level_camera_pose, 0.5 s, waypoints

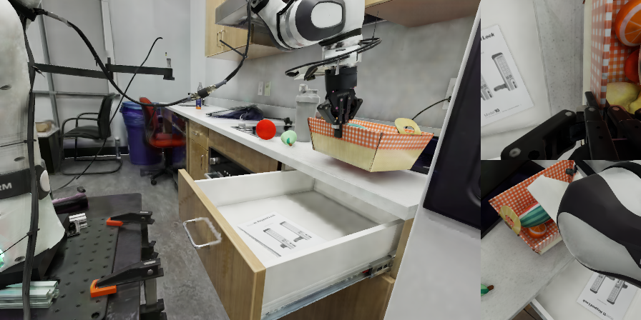R 272 90 628, 18 98 7, 91 -19 36, 6. Camera 396, 2 28 96, 100 -6 0
R568523407518598507591481536006

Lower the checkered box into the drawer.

R525522386518598508589481540000
